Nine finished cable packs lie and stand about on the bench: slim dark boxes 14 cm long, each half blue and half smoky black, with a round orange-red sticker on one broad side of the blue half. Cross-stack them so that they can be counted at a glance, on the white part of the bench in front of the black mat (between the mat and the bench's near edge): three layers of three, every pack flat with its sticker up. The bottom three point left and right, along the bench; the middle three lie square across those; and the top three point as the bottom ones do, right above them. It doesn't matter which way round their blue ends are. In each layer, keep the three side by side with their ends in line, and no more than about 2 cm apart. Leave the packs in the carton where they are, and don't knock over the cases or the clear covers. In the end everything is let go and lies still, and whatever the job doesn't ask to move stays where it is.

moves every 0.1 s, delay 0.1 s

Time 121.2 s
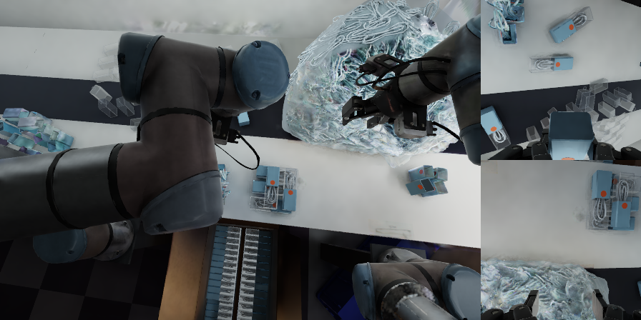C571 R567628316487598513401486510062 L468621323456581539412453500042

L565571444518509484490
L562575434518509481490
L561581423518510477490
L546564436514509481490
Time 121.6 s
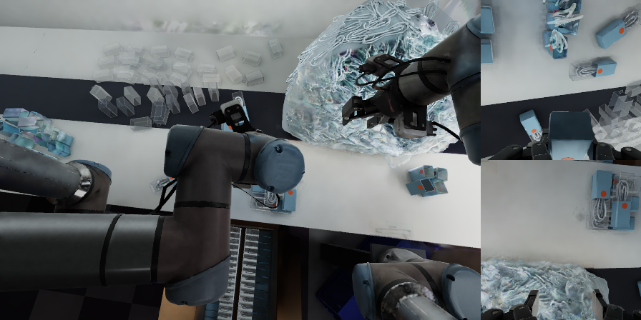C571 R567628316487598513401486510062 L485638310470578554406465500042

L539562433513509480490
L531557433511509479490
L526555432510509478490
L520550436508509479490
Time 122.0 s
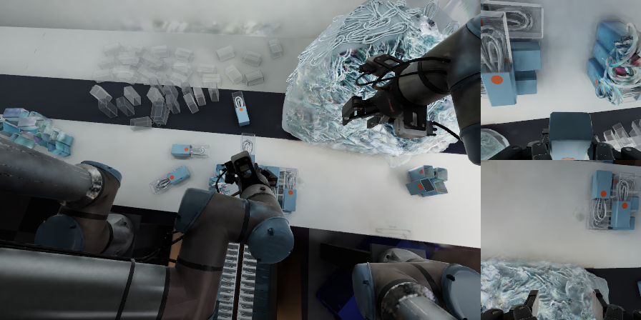C571 R567628316487598513401486510062 L495654294488575565402481504042

L514541445506507481490
L509530459504506486490
L505519473503504490490
L502510484502502494490
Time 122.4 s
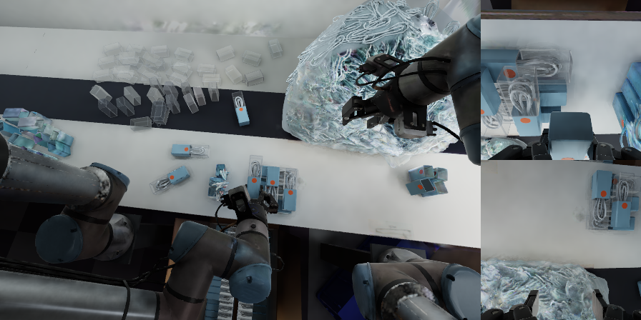C571 R567628316487598513401486510062 L500665280504572570401496510042

L501505492501501497490
L500502496
L500501498
hold
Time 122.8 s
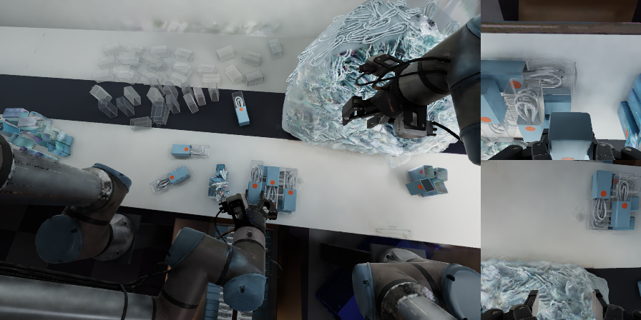C571 R567628316487598513401486510062 L500667277508571570401500511042

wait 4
L500506501
L500512501
L500516501
L501519501
L501521501
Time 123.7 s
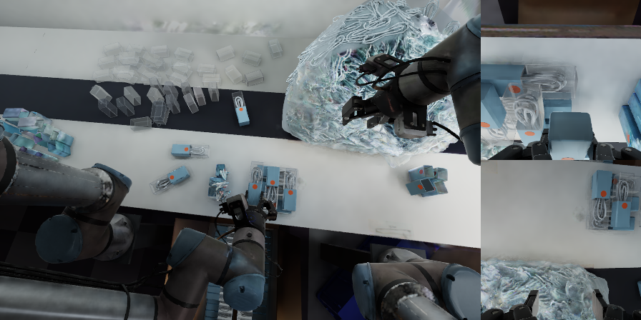C571 R567628316487598513401486510062 L500669277508571570401500511042

L502523501
L502524501
L502520501
L502516501
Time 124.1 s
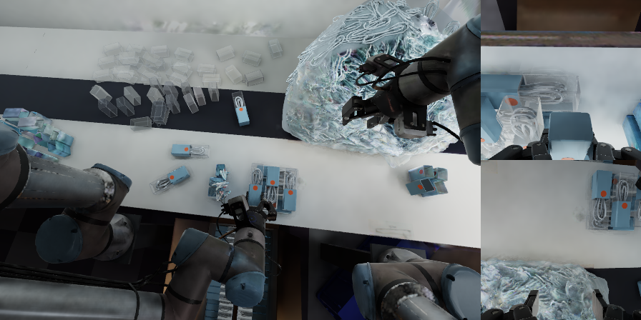C571 R567628316487598513401486510062 L500674277508571570401500511042

L502513501
L501509501
L501506501
L498504501500500500514
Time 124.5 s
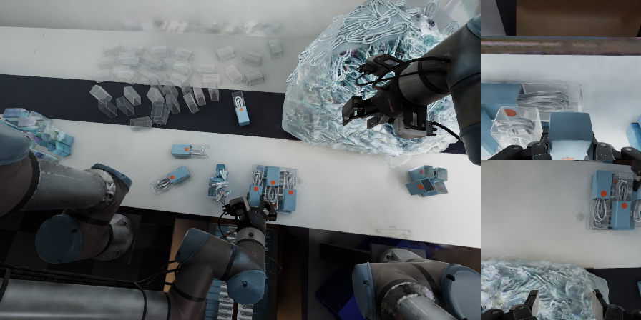C571 R567628316487598513401486510062 L501678277508571570401500511042

L495502501500500500513
L494501501500500500513
L495500501500500500513
L497491500500500500507
